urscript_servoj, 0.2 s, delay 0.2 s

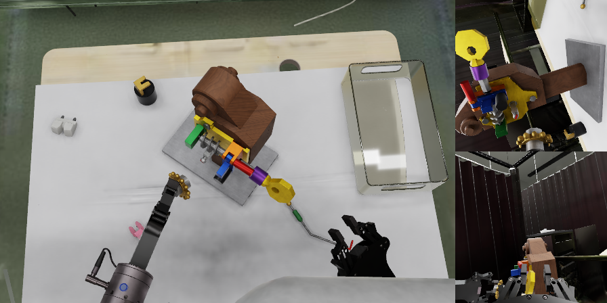R joints -41 11 -8 -90 46 -58 62, 225 -106 267, 68 54 49, 67 -73 -13, 23. L joints -20 63 99 -116 39 55 37, 309 153 188, 92 -34 -19, -9 29 -95, 24. Camera 112 64 964, 32 -1 -95, -3 -100 0
servoj([-0.7133, 0.1907, -0.1343, -1.5770, 0.8108, -1.0116, 1.0765]) # right
rq_move(171) # right
servoj([-0.3522, 1.1040, 1.7294, -2.0315, 0.6838, 0.9631, 0.6516]) # left
rq_move(169) # left

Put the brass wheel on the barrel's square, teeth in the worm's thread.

rq_move(167) # right
servoj([-0.1509, 0.9895, 1.5364, -2.0050, 0.4059, 0.9456, 0.9507]) # left
rq_move(255) # left
